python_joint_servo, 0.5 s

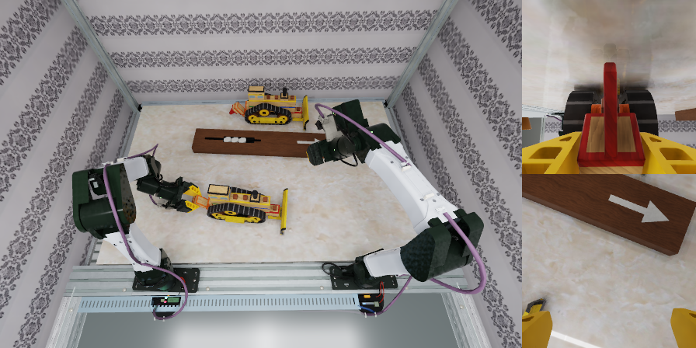R joints 17 83 78 -54 -1 -2, 341 -194 203, 48 17 -86, 34 -94 0, 77. L joints 15 103 55 -62 48 -61, 244 231 53, -8 -77 -63, 99 -12 2, 34. Camera -102 2 848, 49 1 -87, -1 -100 -1
right.servo_j([0.291, 1.448, 1.353, -0.942, -0.021, -0.035])
right.gripper.move(0.077)
left.servo_j([0.256, 1.806, 0.957, -1.082, 0.846, -1.064])
left.gripper.move(0.034)

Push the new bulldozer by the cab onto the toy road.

right.gripper.move(0.078)
left.servo_j([0.256, 1.806, 0.957, -1.095, 0.846, -1.031])
left.gripper.move(0.061)
